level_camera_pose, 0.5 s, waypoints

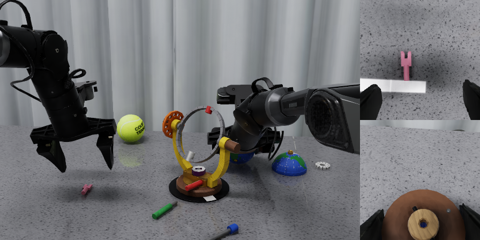R 126 357 870, -2 64 77, 100 -1 3, 73. L -169 320 715, 16 94 30, 99 -15 -7, 81. Camera 391, 0 32 95, 100 0 0
R532589468498564577600499503073 L458580429516594530599485493081

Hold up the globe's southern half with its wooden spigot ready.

R535582464499566575600505496033 L470565425535586538593465493088
